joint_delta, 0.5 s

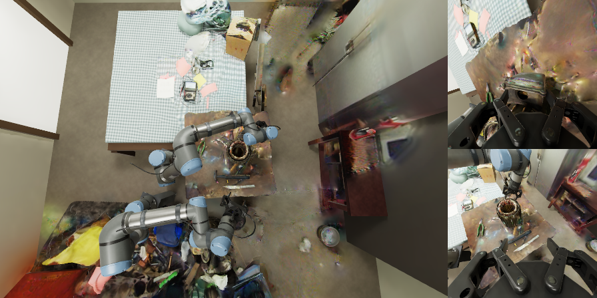R joints -60 -104 -75 -64 119 -45, 595 156 424, 9 61 -78, 99 -14 0, 87. L joints -49 -127 -64 -95 105 -50, 544 572 160, -37 1 -93, 93 -3 -37, 84. Camera 480 245 1391, -5 14 -99, 94 35 0

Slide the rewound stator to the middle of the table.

R500500500500500500501 L509507491500497487499
